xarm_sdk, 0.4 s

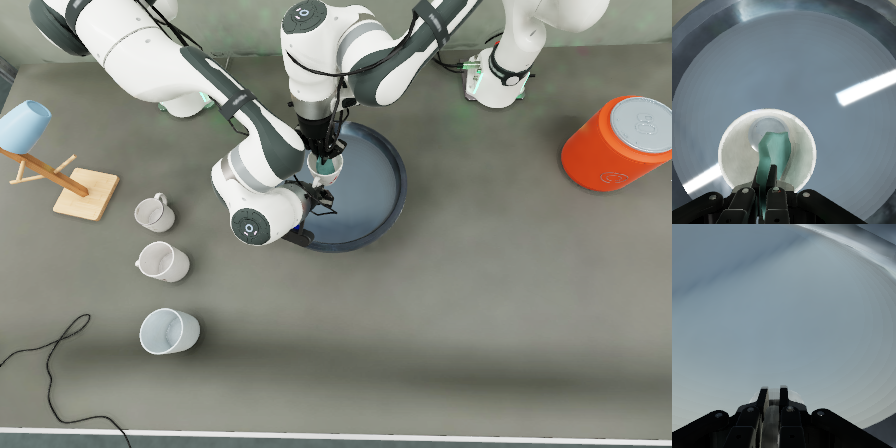R 411 -46 142, -58 23 -78, -39 -92 1, 13. L 373 -30 224, 9 0 -100, 47 88 4, 7. Camera 799 40 936, -34 -5 -94, 0 100 -5
right.set_servo_cartesian([411.3, -45.9, 142.1, 179.3, 38.6, -23.2])
right.set_gripper_position(124)
left.set_servo_cartesian([372.6, -29.6, 224.3, 177.4, 4.7, 151.9])
left.set_gripper_position(68)

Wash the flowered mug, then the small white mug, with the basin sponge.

right.set_servo_cartesian([409.7, -47.5, 144.5, 178.9, 38.7, -22.9])
right.set_gripper_position(0)
left.set_servo_cartesian([368.4, -17.0, 221.4, 180.4, 4.0, 177.5])
left.set_gripper_position(0)
